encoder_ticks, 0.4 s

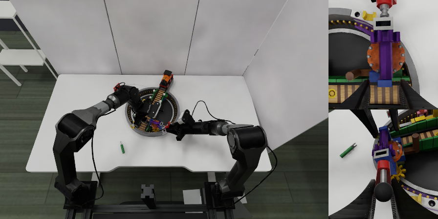R joints 9 105 -37 -86 -54 53, 280 -80 102, 17 87 -47, 88 -35 -32, 16. L joints -33 114 -87 -19 59 89, 324 25 105, -6 -32 -94, -92 38 -7, 32. Camera -106 -36 939, 51 -2 -86, 1 -100 3
2145,3243,1628,1065,1429,2646,16,1673,3349,1061,1835,2722,3065,32

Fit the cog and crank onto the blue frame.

2145,3243,1628,1065,1429,2646,0,1673,3349,1065,1834,2721,3065,8
